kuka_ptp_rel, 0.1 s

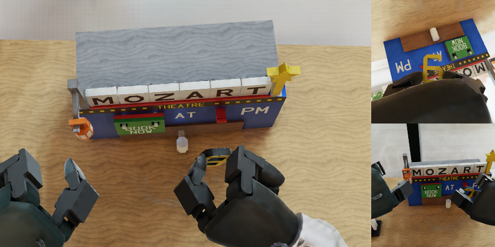R joints -38 -64 61 -24 -79 23 -27, 313 -46 210, 80 29 -52, -13 94 31, 31, tips -27 59 125, -27 99 124, -58 39 54. L joints -32 99 -45 -35 56 10 37, 290 143 254, 84 -6 -54, 3 -99 15, 48, tips 16 50 127, 16 103 126, 46 35 50. Camera 144 -8 880, 31 0 -95, 2 -100 0

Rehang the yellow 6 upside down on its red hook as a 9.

R: PTP_REL {A1 -2.34, A2 0.78, A3 0.98, A4 1.90, A5 -1.52, A6 -2.64, A7 1.99}
R: GRIP(22.8)
L: PTP_REL {A1 -0.28, A2 0.93, A3 0.18, A4 0.15, A5 0.35, A6 -1.18, A7 -0.56}
L: GRIP(53.2)
